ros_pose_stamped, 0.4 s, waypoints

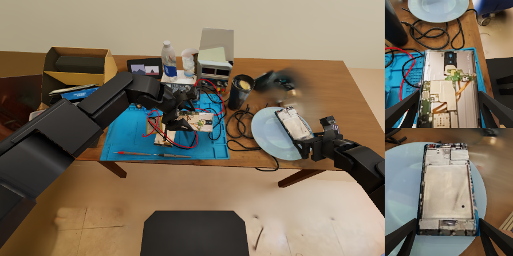R 492 -388 50, 70 15 -70, 29 -95 8, 82. L 530 27 119, -7 -70 -71, -100 9 1, 78. Base. Camera 219 28 600, 50 -1 -87, 0 -100 1
right_pose: {position: {x: 0.4921, y: -0.3885, z: 0.0497}, orientation: {x: -0.909, y: -0.153, z: -0.387, w: 0.019}}
right_gripper: {position: 0.0825}
left_pose: {position: {x: 0.5305, y: 0.0269, z: 0.1191}, orientation: {x: 0.626, y: -0.680, z: 0.253, w: 0.285}}
left_gripper: {position: 0.0781}
base: {forward: 0.0000, left: 0.0000, turn_left: 0.000}

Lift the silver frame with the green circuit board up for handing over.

right_pose: {position: {x: 0.4924, y: -0.3884, z: 0.0499}, orientation: {x: -0.909, y: -0.153, z: -0.387, w: 0.019}}
right_gripper: {position: 0.0702}
left_pose: {position: {x: 0.5307, y: 0.0254, z: 0.1218}, orientation: {x: 0.624, y: -0.682, z: 0.255, w: 0.284}}
left_gripper: {position: 0.0655}
base: {forward: -0.0002, left: 0.0001, turn_left: 0.000}
